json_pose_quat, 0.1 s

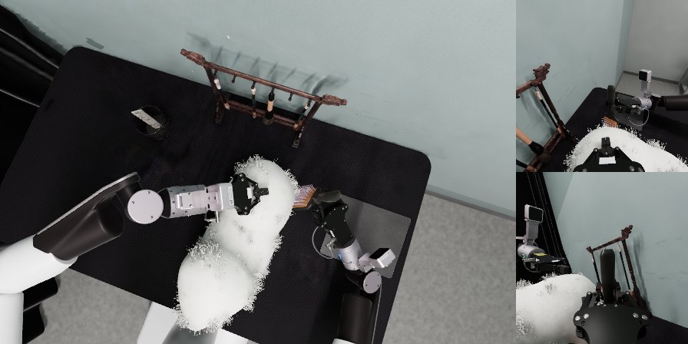R 614 -186 225, 59 71 37, 80 -55 -23, 26. L 577 -46 280, 40 -78 -48, -89 -46 0, 0. Camera 570 -37 972, 6 2 -100, 35 -94 0
{"right": {"position": [0.614, -0.186, 0.225], "rotation": [0.445, -0.533, -0.171, -0.700], "gripper": 0.026}, "left": {"position": [0.577, -0.046, 0.280], "rotation": [0.265, 0.733, -0.449, 0.437], "gripper": 0.000}}

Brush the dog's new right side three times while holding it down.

{"right": {"position": [0.611, -0.179, 0.190], "rotation": [0.401, -0.522, -0.158, -0.736], "gripper": 0.000}, "left": {"position": [0.576, -0.043, 0.272], "rotation": [0.260, 0.740, -0.449, 0.428]}}
